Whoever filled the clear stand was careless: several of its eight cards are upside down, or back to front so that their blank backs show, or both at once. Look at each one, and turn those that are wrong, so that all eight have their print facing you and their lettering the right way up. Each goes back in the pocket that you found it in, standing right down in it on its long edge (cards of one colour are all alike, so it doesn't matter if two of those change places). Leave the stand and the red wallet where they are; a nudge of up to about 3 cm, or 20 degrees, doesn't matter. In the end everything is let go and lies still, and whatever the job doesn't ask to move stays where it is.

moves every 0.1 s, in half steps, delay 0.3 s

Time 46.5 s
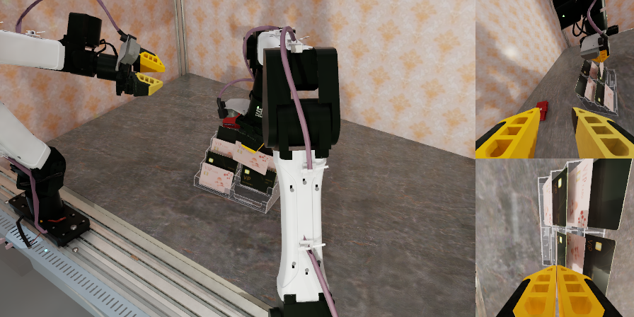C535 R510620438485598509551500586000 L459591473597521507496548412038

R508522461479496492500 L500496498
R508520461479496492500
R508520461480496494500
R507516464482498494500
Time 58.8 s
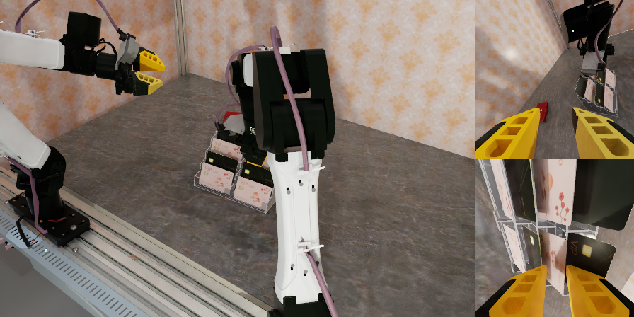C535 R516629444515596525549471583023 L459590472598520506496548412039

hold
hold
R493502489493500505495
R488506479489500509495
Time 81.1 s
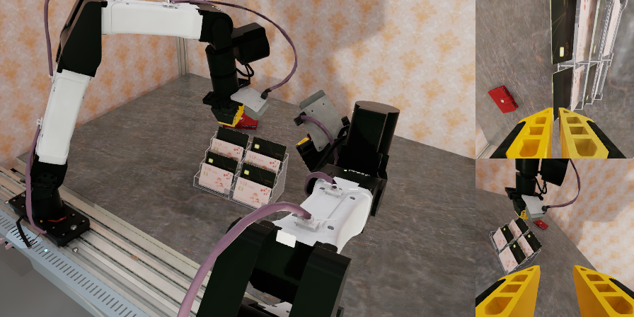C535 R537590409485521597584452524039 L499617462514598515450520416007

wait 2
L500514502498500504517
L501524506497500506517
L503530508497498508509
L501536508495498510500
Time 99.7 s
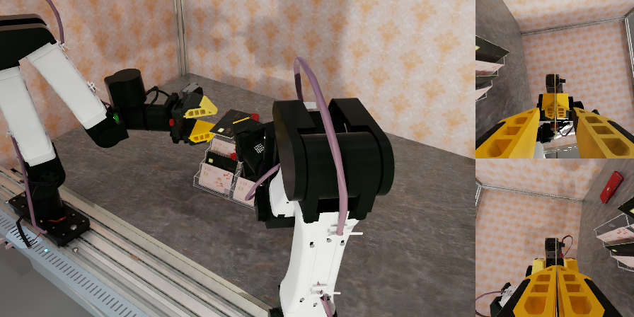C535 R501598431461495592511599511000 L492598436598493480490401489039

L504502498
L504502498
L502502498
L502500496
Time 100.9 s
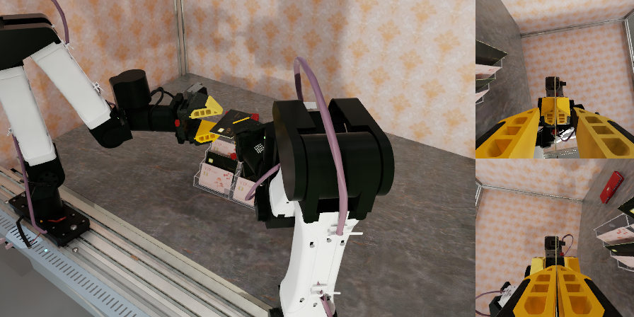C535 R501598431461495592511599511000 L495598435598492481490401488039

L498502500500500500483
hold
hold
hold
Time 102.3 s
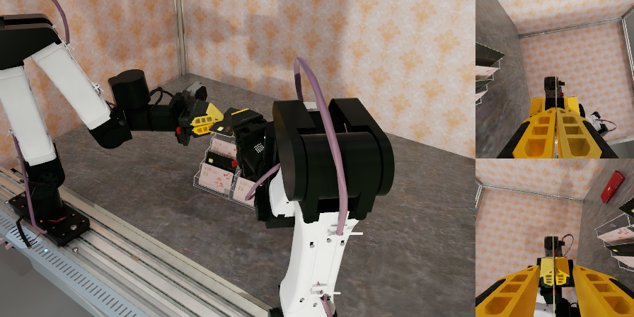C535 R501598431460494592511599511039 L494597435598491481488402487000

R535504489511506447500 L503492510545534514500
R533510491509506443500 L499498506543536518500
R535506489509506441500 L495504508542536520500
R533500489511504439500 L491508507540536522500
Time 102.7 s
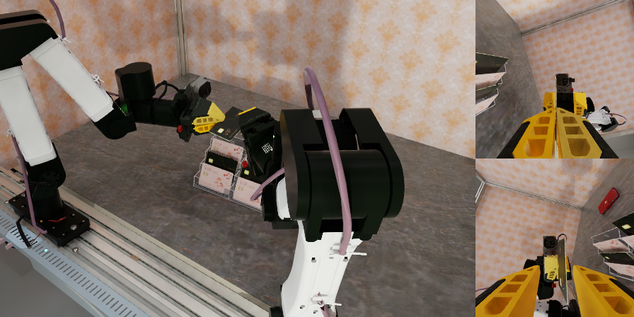C535 R507596428464495593524596514039 L495598437596499473491404472000

R533496489512504437500 L489510511540538522500
R533494489512502437500 L487510511538538521500
R531490489512502437500 L485514513536538523500
R531486489512500437500 L481528512532536527500
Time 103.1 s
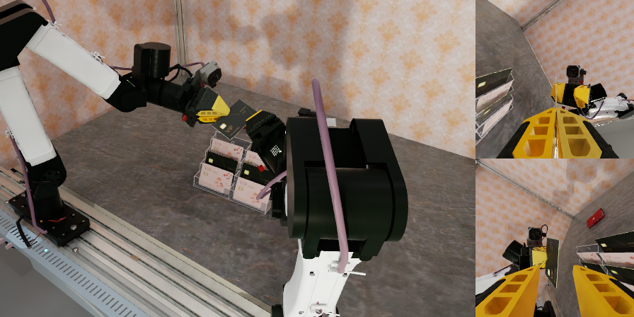C535 R513597427468501595549586516039 L497597441592513462491414450000

R531486489512500437500 L477534512529536531500
R531486487512500437500 L471530511530536529500
R529488485510498437500 L469524511530536529500
R528486482510498437500 L467524513530532529500
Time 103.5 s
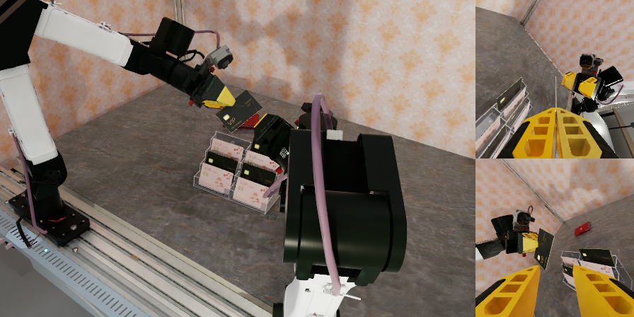C535 R519597425472506596572568517039 L500595447584529455487429431000

R528484480510496437500 L467524513530530529500
R528484478510496437500 L465522515530530529500
R528486476508496436500 L467518515532530529500
R524486476508494436500 L466516517532528529500
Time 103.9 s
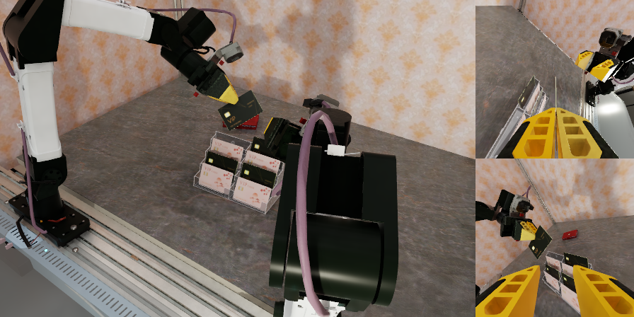C535 R524596423476510596588544517039 L501597452574546451480445419000

R522486474506494436500 L465516513530528529500
R522488474506494436500 L465518509529528531500
R521488470506492436500 L465520505529528531500
R519490470504492438500 L466520501529528531500
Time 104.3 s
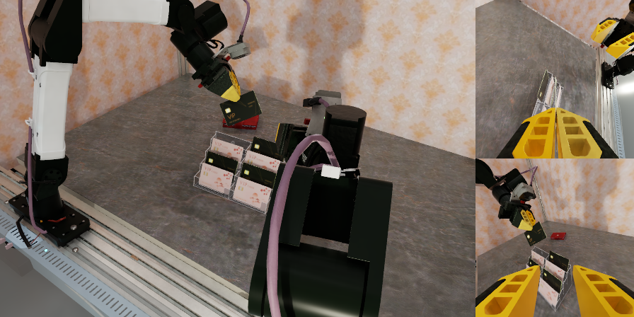C535 R530594420480514597597516518039 L502598458564562455472464411000

R517490467504492438500 L466520495529530531500
R515488467504490438500 L469520491529530531500
R513490467503490440500 L469522487529528531500
R511490469503490444500 L467522485525524530500
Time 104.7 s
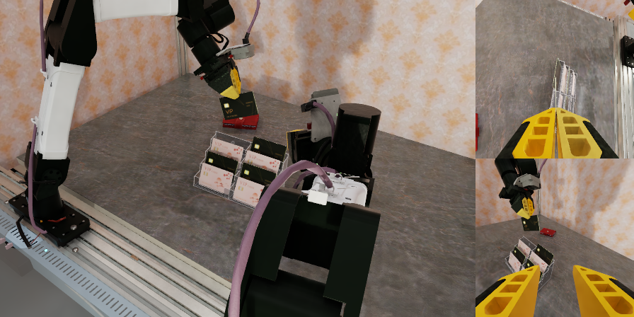C535 R534593415484518597597487519039 L501600464555576464463483409000

R504492474502490456500 L467520485520520528500
R499494484501490470500 L469520487508512525500
R497494492502492482500 L471522487498506522500
R496492498501494490500 L473524484490502521500
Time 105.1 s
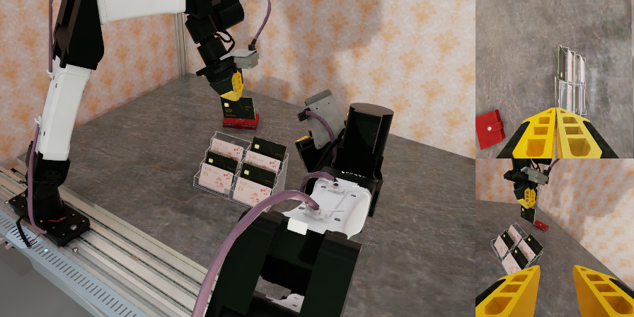C535 R537592410487520597590461520039 L501602465544586474452498412000

R496488498503496494500 L476524482486502521500
R498486498502496496500 L476524480486502521500
R498486500 L476518478486502519500
R498486500 L476510478486500517500
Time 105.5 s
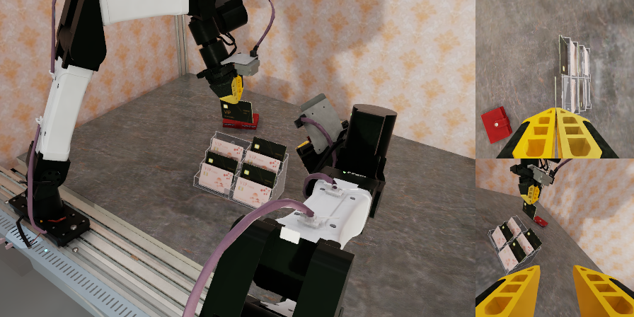C535 R537593409487523596586454523039 L501605466540589478449501414000

R498492500 L476502476487500515500
R498496498 L476502476487500515500
L476502476487500515500
L476502476487500515500
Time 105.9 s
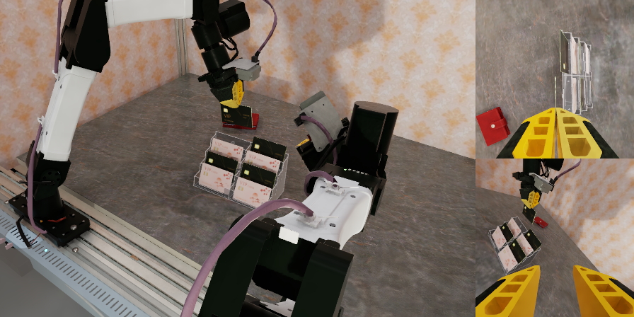C535 R537591409486522596585452523039 L501607466537590477448500414000

L476502476487500513500
L478502478489500511500
L482502480489500509500
L487500485491500507500
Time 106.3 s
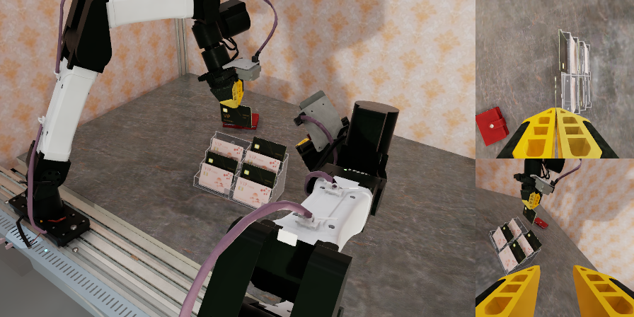C535 R537591409485522597584452524039 L500607466536590476448498414000

L493500489494500503500
L497500494
L500500496
hold
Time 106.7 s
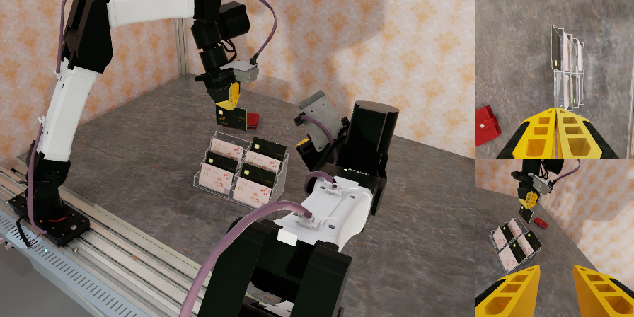C535 R537591409485522597584452524039 L498608464532591473448493415000

hold
hold
hold
hold
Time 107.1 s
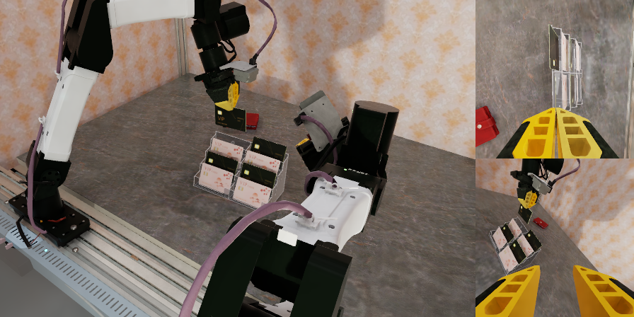C535 R537591409485522597584452524039 L498608463531591472448492415000

hold
L502512496500500502500
L507524493497502506500
L507540495495502510500
L508550497493500511500
L504540502495500510500
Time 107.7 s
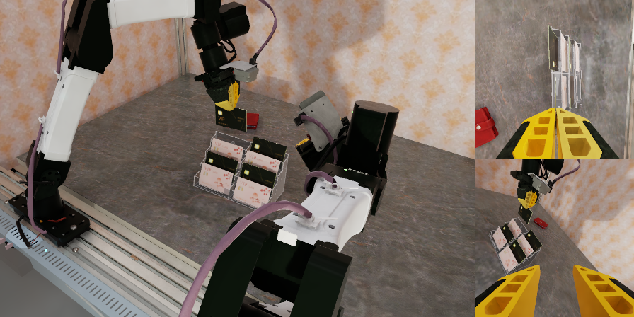C535 R537591409485522597584452524040 L498608463532591471448491415000

L502532500495498508500
L500526498497498506500
L498526496497498508500
L499530494495498508500
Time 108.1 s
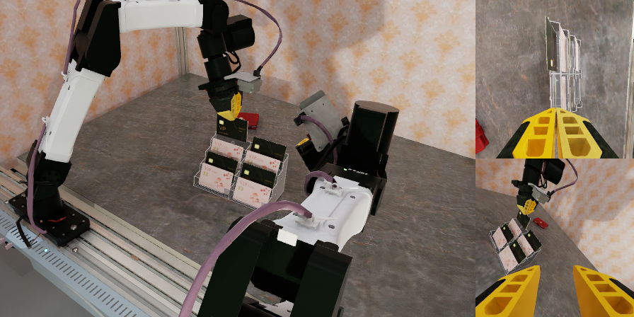C535 R537591409485522597584452524040 L499614462527591468448486416000

L499532494495498508500
L497530494495498508500
L499526494497498508500
L502524496497500506500
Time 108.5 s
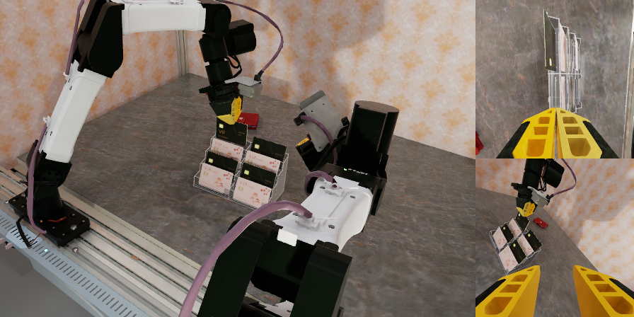C535 R537591409485522597584452524040 L498616461524591466448483416000

L502526498497500506500
L502522500
L500514500
L500508500
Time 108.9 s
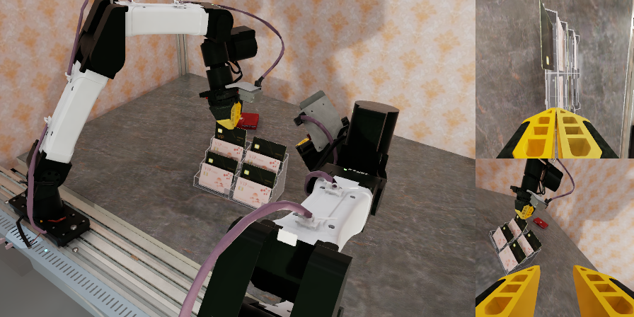C535 R537591409485522597584452524040 L498619460522591465449480417000

L500506502
L500506502
L500506500
L500506500
L500506500
L502506502
L502504502
hold
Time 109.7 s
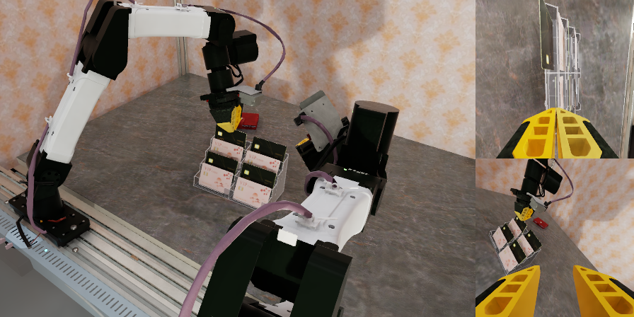C535 R537591409485522597584452524040 L498621460520591464449478417000

hold
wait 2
L500496502502500500514
L498490502502500498508
L500478502505500494500
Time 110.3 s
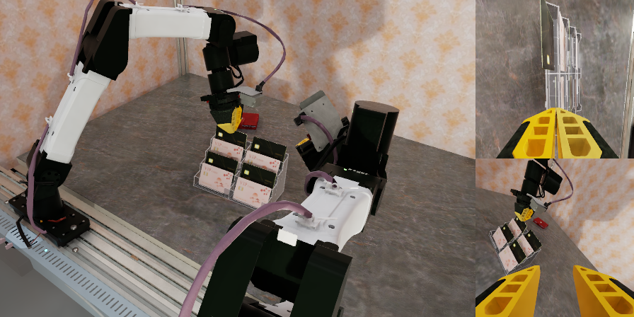C535 R537591409485522597584452524040 L498621460520591464449478417000

L500464504507500491500
L503446508511500487500
L505428510514500481500
L505418512516500479500
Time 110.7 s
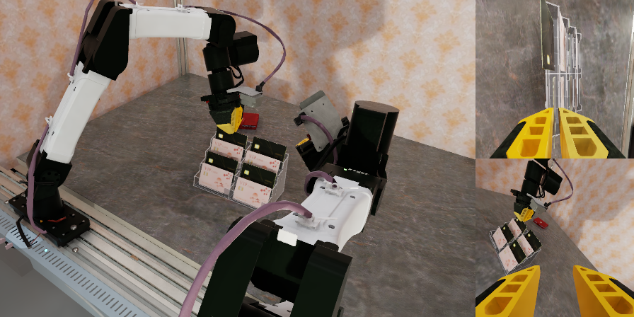C535 R537591409485522597584452524040 L498621460520591464449478417006

L507408515518500476500
L491400505529500470500
L474398496539500467500
L447414481545498466500
L440432477547498466500
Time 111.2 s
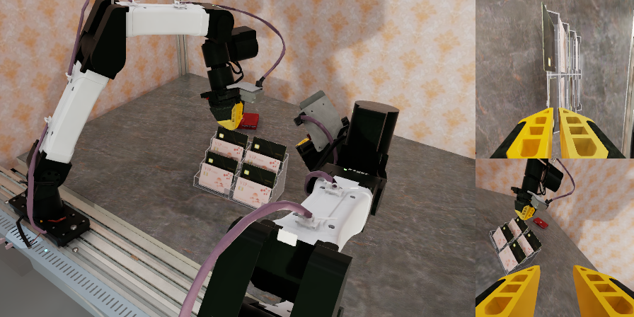C535 R537591409485522597584452524040 L499618461524591466448482416006

L451452484543498470500
L462466495541496472500
L474472504537496473500
L472474501534496477500
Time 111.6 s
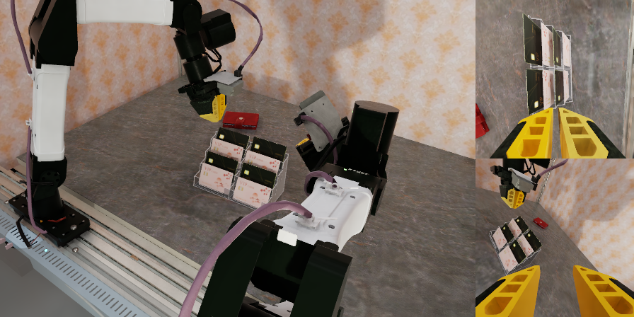C535 R537591409485522597584452524040 L488610454533592479447499415006

L480468504532496477500
L486466505530496479500
L493466509524496482500
L495468512524496482500
